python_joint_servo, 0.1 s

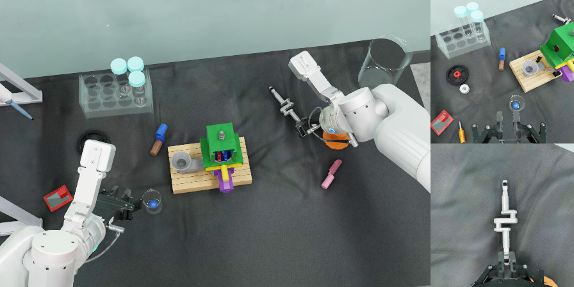R joints 79 27 -110 -52 92 35 4, 630 -187 29, 44 22 -87, 48 -88 2, 7. L joints -19 67 30 -125 -93 45 33, 447 204 173, 66 -26 -71, -38 -93 0, 15. Camera 86 69 1083, 44 -5 -90, -11 -99 0
right.servo_j([1.375, 0.470, -1.923, -0.912, 1.611, 0.619, 0.078])
right.gripper.move(0.007)
left.servo_j([-0.324, 1.166, 0.519, -2.181, -1.616, 0.794, 0.576])
left.gripper.move(0.015)

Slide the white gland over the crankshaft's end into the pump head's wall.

right.servo_j([1.397, 0.486, -1.917, -0.938, 1.617, 0.633, 0.067])
right.gripper.move(0.000)
